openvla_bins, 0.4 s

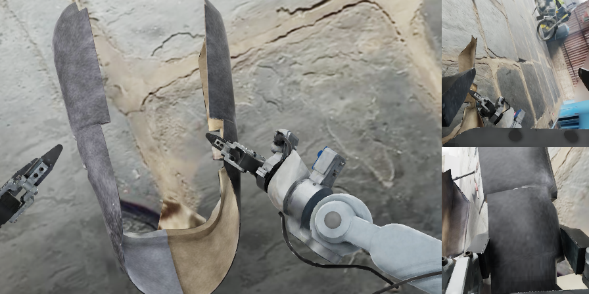R -3 -10 1279, -65 -43 63, 56 29 78, 58. L -221 8 909, 53 -71 46, 50 -18 -85, 101. Camera 1428, 0 -30 -95

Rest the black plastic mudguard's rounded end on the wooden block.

133 131 138 129 149 117 42 128 128 128 128 128 128 254
